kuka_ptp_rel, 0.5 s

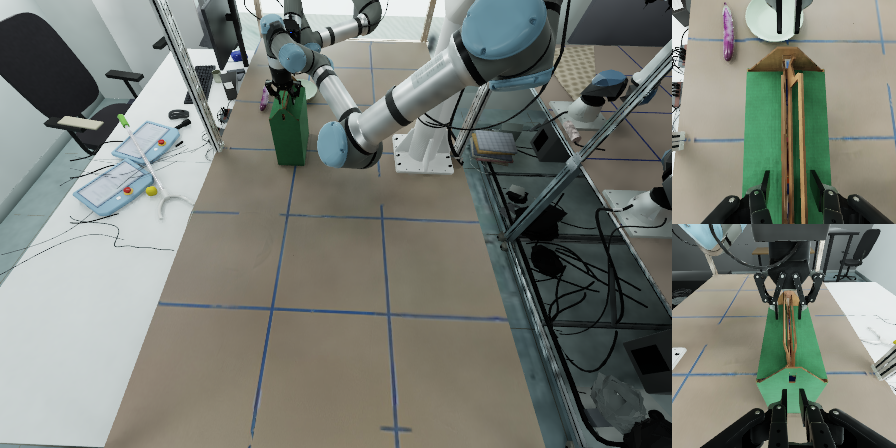R joints 63 -52 75 -24 151 0, 617 -180 297, 2 71 -71, 100 -3 0, 19. L joints -50 -154 -76 -83 -129 35, 617 16 281, -1 -17 -98, -100 3 0, 52. Camera 388 1115 996, 1 -56 -83, -100 -3 1

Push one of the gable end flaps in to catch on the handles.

R: GRIP(18.0)
L: PTP_REL {A1 -0.01, A2 0.13, A3 -0.04, A4 -0.32, A5 -0.07, A6 -0.18}
L: GRIP(12.5)
